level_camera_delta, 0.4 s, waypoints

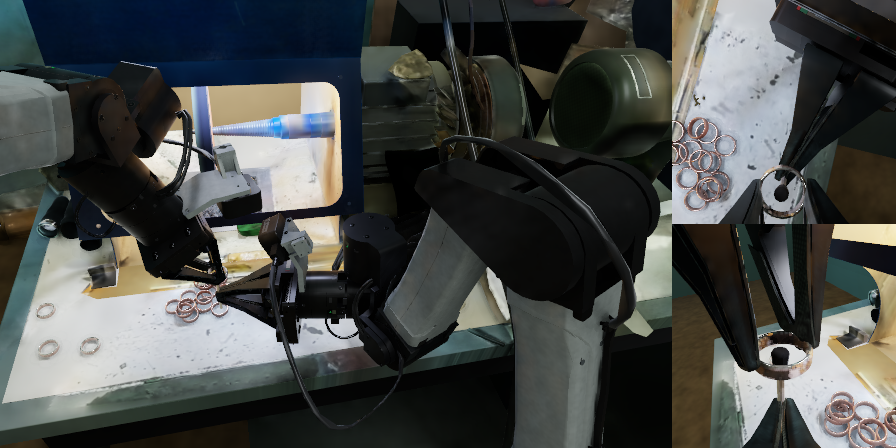R -96 459 361, -99 11 3, 4 13 99, 2. L -112 416 365, 44 89 13, 46 -10 -88, 22. Camera 564, 5 68 73, 100 -7 0

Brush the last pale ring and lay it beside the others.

R502497502501501501498 L500500500500500500478
